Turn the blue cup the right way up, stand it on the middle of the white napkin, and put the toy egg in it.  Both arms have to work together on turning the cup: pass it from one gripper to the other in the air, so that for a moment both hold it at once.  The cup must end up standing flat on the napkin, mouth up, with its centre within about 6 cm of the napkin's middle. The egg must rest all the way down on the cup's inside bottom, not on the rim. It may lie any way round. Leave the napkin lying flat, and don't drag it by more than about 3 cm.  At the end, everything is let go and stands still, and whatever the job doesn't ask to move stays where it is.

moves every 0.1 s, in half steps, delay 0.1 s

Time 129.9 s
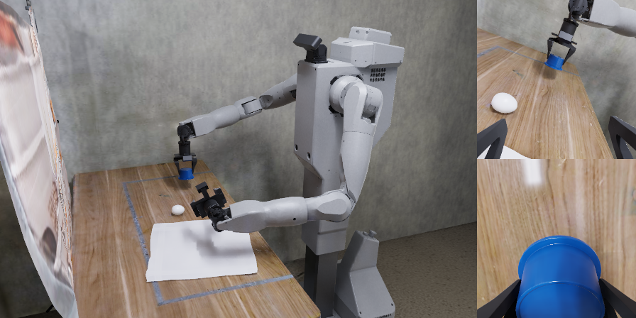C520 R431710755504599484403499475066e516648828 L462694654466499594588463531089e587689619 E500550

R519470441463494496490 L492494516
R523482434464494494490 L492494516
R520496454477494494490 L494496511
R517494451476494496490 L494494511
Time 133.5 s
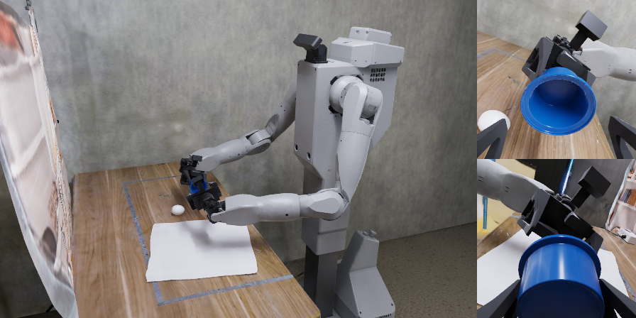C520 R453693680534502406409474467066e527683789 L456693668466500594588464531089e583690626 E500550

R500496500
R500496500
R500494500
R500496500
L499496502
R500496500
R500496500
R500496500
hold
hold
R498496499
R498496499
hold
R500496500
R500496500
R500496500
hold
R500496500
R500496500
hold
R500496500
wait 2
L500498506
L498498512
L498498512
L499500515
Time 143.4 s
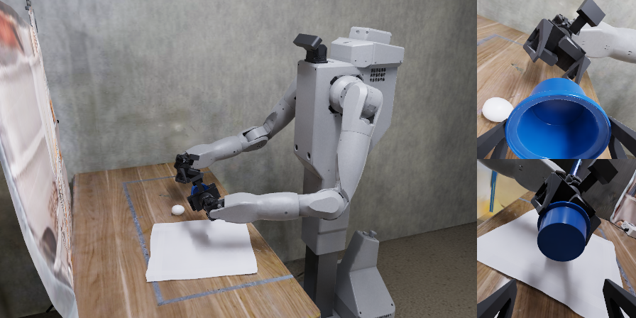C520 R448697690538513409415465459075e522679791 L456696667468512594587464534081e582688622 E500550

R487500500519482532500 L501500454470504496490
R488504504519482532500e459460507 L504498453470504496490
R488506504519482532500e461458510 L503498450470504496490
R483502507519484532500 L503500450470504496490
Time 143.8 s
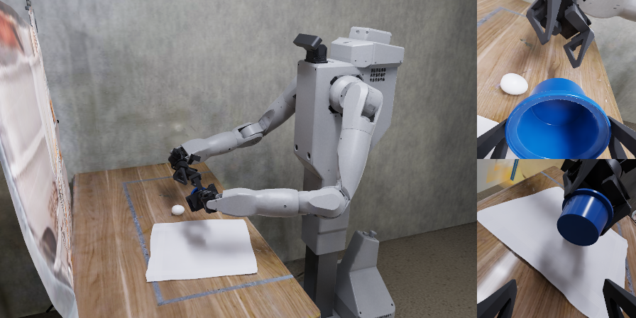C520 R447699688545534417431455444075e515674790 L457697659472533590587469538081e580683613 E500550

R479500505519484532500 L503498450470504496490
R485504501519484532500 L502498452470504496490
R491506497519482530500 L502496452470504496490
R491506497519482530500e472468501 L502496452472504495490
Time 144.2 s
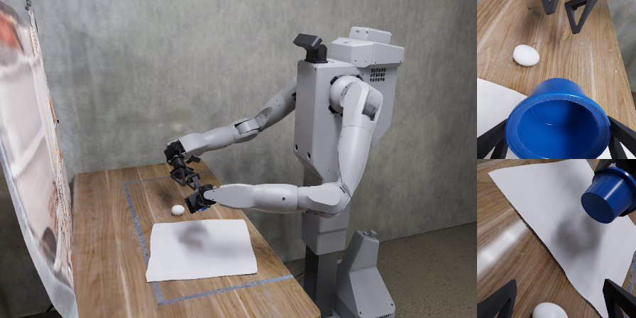C520 R443702690543554428448450431075e509668790 L457699650476553582587474542081e578677604 E500550

R489506496519482530500e472466501 L503496450472504495490
R484500499517482531500 L501498449470504496490
R480498504516484533500 L502498452470504496490
R485502499519484532500 L501498454470506496490
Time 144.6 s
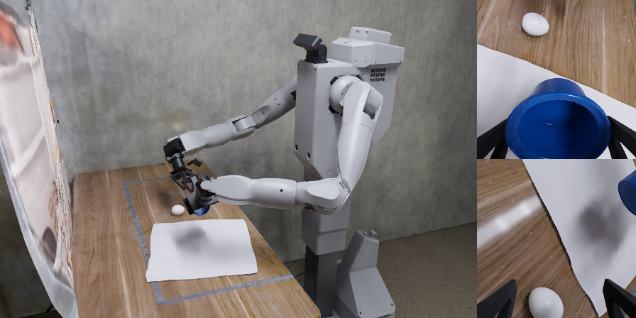C520 R441705689538572442469451419075e505664789 L458700642481569570587479544081e576670598 E500550

R492508497519482530500 L501498456470506496490
R491508497517482529500e482476498 L501502456470504496490
R489506494517482529500e484476499 L500504458472502496490
R486500497519482532500 L501508460472504495490
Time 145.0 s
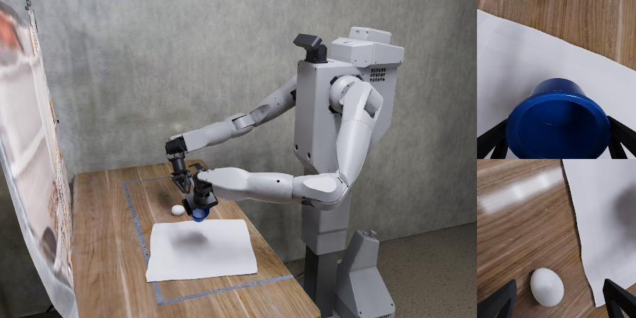C520 R439709689527586456489458410075e503662789 L458703634486583554588486544081e573664593 E500550

R481498500519484532500 L502510463470504494490
R489504496517482529500 L500510464470504496490
R493510495517482529500 L498512463472504496490
R492508493517482529500e485476501 L501516466472504495490
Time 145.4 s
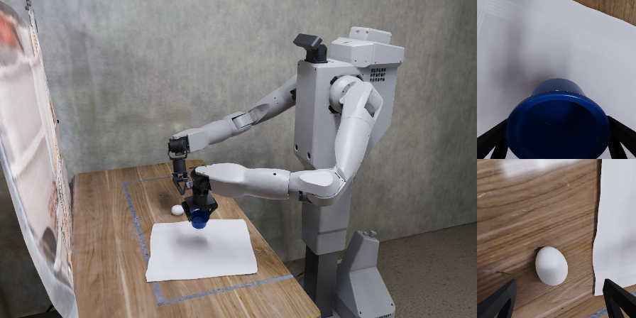C520 R435710690510595471508470405075e501659788 L459706628491593535590492544081e570659590 E500550

R494508494519482530500e482470504 L501520466470504494490
R484496499517484529500 L499520472474504495490
R478488501514490526500 L497514478478502497490
R487498502512490519500 L500512483482502496490
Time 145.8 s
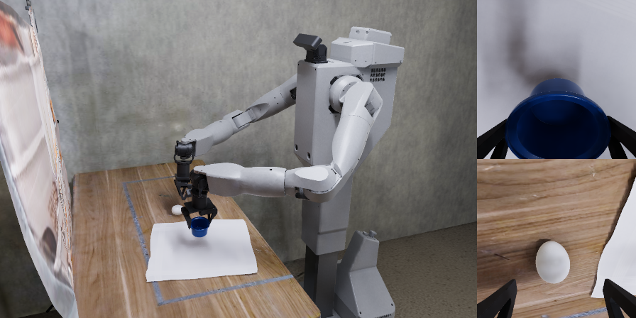C520 R434712688493598483525485404075e499657787 L459712622496599516591497542081e567656589 E500550

R496504499510492514500e483470507 L500508489486502497490
R498506499509492511500e482466509 L498508495488502498490
R489490500506494513500 L499508496490502499490
R478480503506496515500 L499508496490502499490
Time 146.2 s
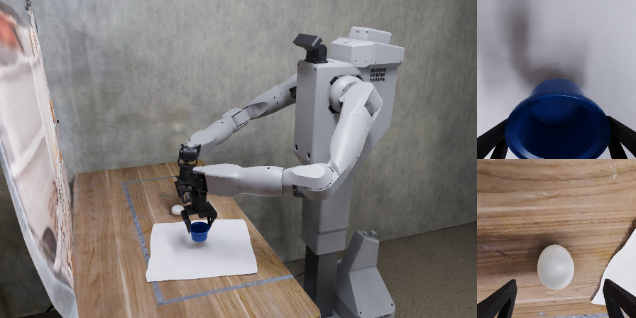C520 R434716688485598489532494405075e497654788 L459715619497600506591500542081e566654589 E500550

R490494503506494513500 L500510494491502497490
R498500499506496508500e485472506 L499506496492500497490
R504502499e486472504 Le492486497
R493488502 L497496501e495488496
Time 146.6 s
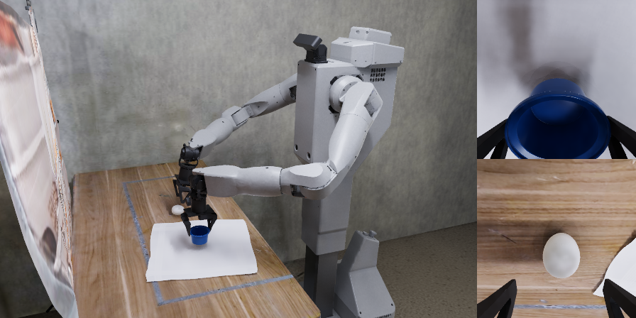C520 R433716688479597492535500406075e495652788 L460717618499600500591501541081e564654590 E500550

R485480501 L496492499
R493490502 L497494497
R499498504 L499494497
hold
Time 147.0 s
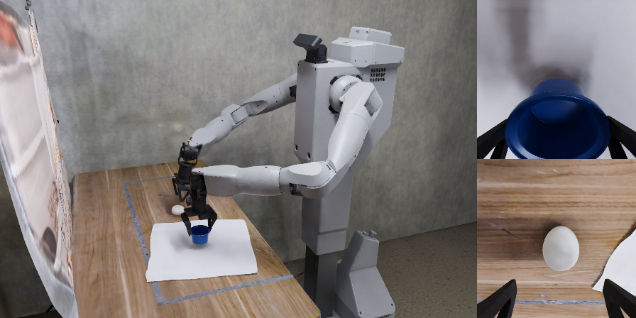C520 R431714688478597491535500406075e494650788 L460717618500600500591500541081e564653589 E500550

hold
hold
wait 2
R501522498500498500500 L500506500
R501540498502496501500 L500514500
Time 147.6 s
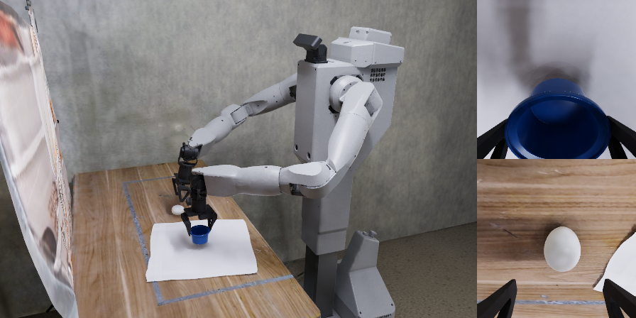C520 R431714688477597491535500406075e494650788 L460717618500600500591500541081e564653589 E500550

R504548499 L502518501
R508530494e493488495 L503512503
R503518492e489480496 L504512508
R487506494 L502512507
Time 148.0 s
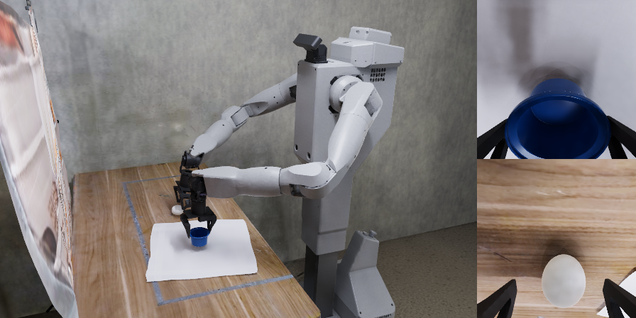C520 R433724689478597493537502407075e495651787 L459719617499600499591501541081e564653590 E500550

R477498492 L502512505
R489506496 L502512505
R496508492e491484495 L502510505
R498510493e489480494 L502508505
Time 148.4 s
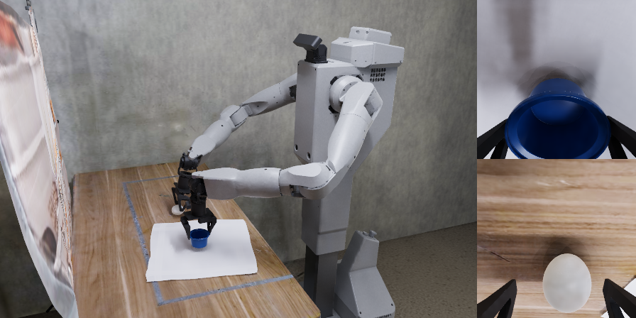C520 R430726688477597493536501407075e494650786 L459721617499600499591501541081e564654590 E500550

R493506495 L502508505
R486496491 L502508505
R492496493 L502506505
R498494493 L504504506
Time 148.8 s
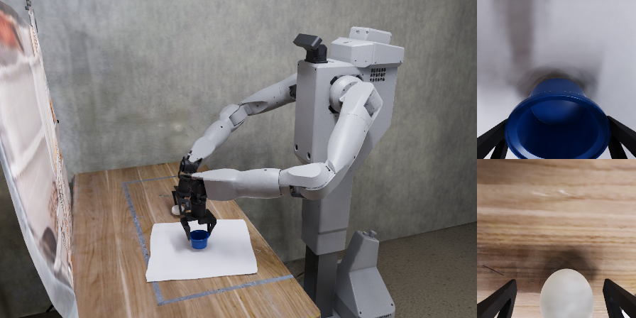C520 R430729688478597493536501407075e493649785 L459722617499600499591501541081e564655591 E500550

R498492493e494484500 L502502505
R498492495e494484500 L502502505
R496490494 L502500505
R495488496
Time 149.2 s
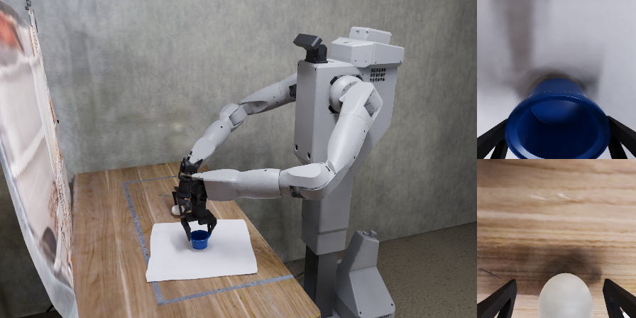C520 R430730688477597493536502407075e492648784 L459722617499600500591501541081e564655591 E500550

R499494497
hold
R501496498
hold
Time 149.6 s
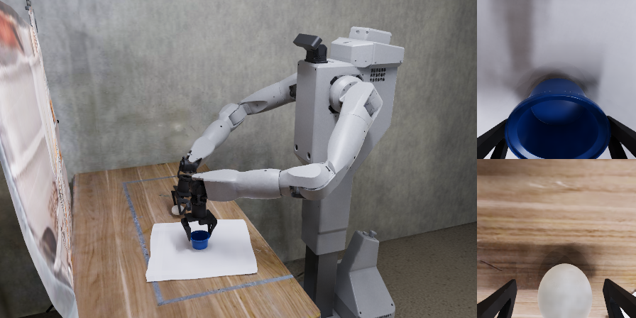C520 R430729688477597493536501407075e492648784 L460723618499600500591501541081e564655591 E500550

hold
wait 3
R500496500499498502460 L500498500498502499514
R500496500499498502460 L500496500498502499510
R499496502500500500474 L498472499500500500508
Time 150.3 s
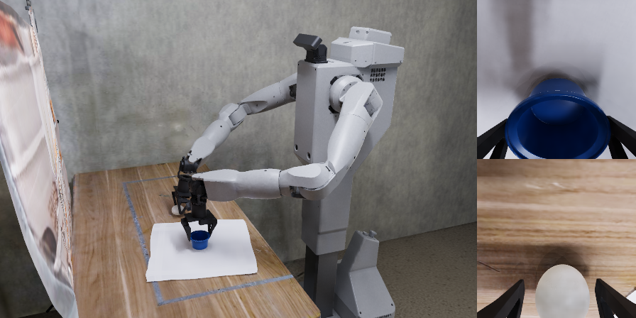C520 R430729687477597492537501407053e492647784 L460723618499600500591501541085e564655591 E500550

R500496500500500500492 L498452499
R499496502500500500492e491480501 L504432489501498503500
R499496502500500500492e489476500 L507420473501496504500
R497492501 L511432463501494504500
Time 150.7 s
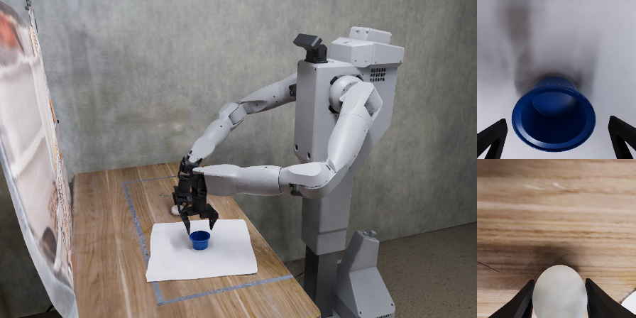C520 R430729687477597492537501407044e491646784 L460715620499600501592500540089e565653589 E500550

R497474501 L520454448506484508500
R502460501501502498490 L532468439513476513500
R502460501 L536488445510480508500
R496444499499506497490 L545504442507482504500
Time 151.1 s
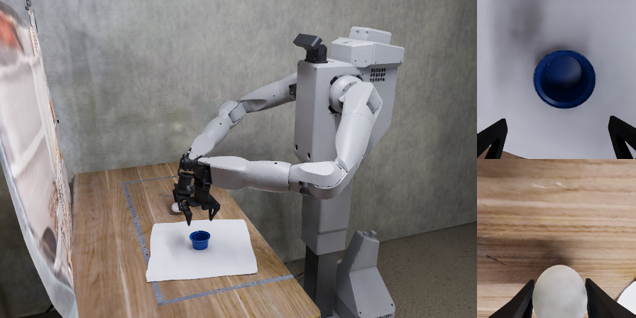C520 R430725688478597492536501407044e490644785 L462703612490599507587505550089e572650582 E500550

R499428497499510496490 L540500444508480507500
R499420496499510496490e479450505 L543494449512480508500
R507428473499512496490e477456486 L543494437512480508500
R512436453501514496490 L544494433512478508500
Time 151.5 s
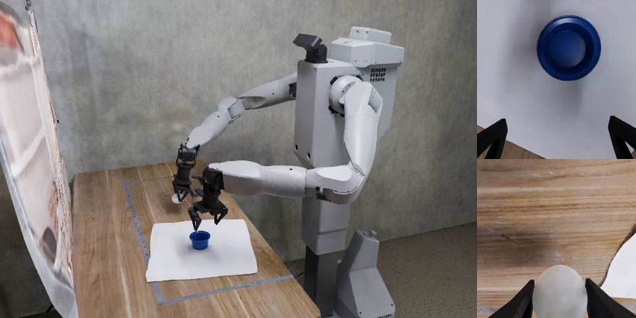C520 R431715688481598493531499405044e489640787 L467703604484598513580506560089e583652578 E500550

R521450444499512496490 L544498439510480508500
R535474429500508494490 L544500445510480508500
R535490429500508494490 L544498447512480508500e570514494
R534494425500508494490 L545498444510480508500e569512496
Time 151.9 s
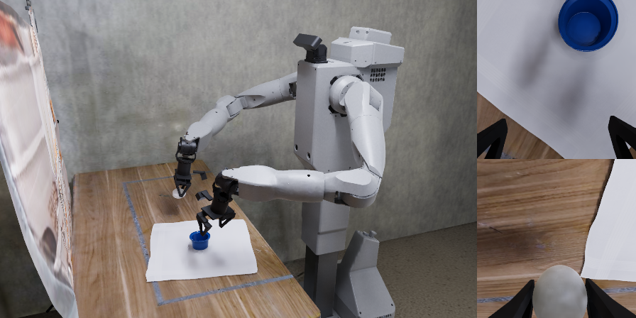C520 R434705678484599496521499402044e486637779 L474700591472594519568506573089e597654574 E500550

R533494423500510494490 L545500443510480508500
R532496424501510496490 L548502447513480506500
R534498425501508496490 L546502446512480508500
R536498426500508494490 L544498445512482508500
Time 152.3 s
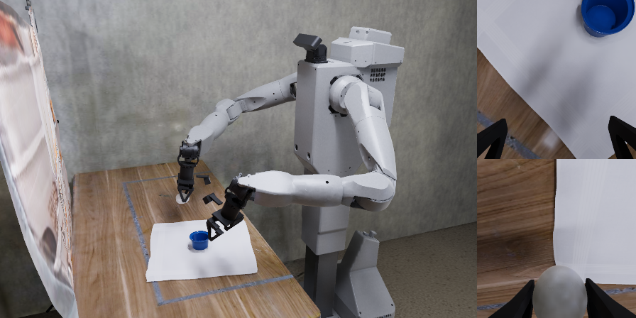C520 R440705664487599497514499401044e486639766 L481697579461589522556504583089e609656574 E500550

R536498426500510494490 L543500449510482508500
R536498426502510494490 L541500449510482508500
R536500426502510494490 L529504472508490503500
R537500424500510494490 L517510493
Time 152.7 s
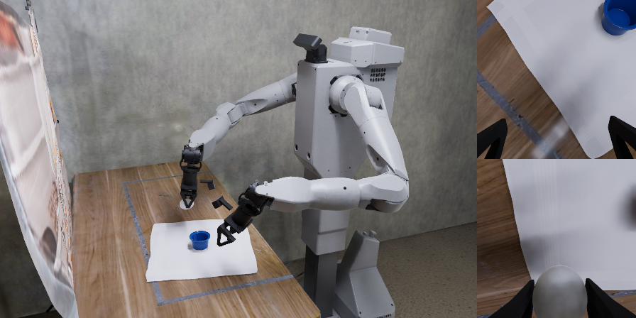C520 R446705650490600498506499400044e487640753 L487695569452584523545501589089e619658574 E500550

R538500426500508494490 L506506502
R536506428502508494490
R536510428502510494490 L500496500e503484491
R534512433501510496490 L500496500e501482490
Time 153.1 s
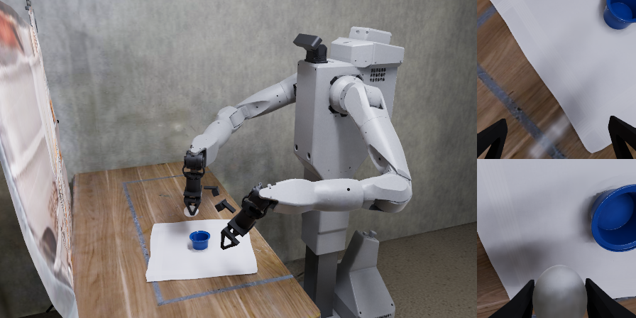C520 R452706636494600499500499400044e490642739 L489697568452585524544500590089e621658574 E500550

R527506454501506496490 L501494498
R519506464 L499488491
R513508469501506498490 L499492496
R510508472501506498490
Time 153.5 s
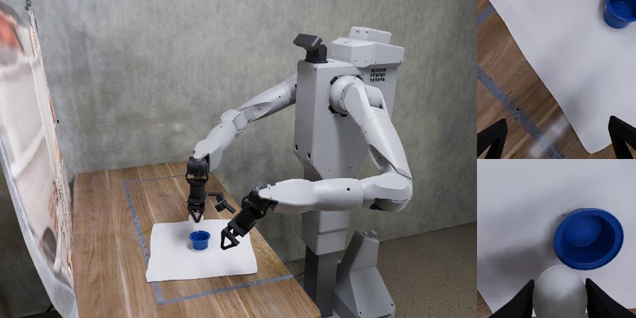C520 R457708626497600499496499400044e493643729 L489697568452585523544500590089e622657574 E500550

R513508475e506484470
R515504476501502498490e502482475
R507500481 Le503482491
R500494483499504502490 Le503482491
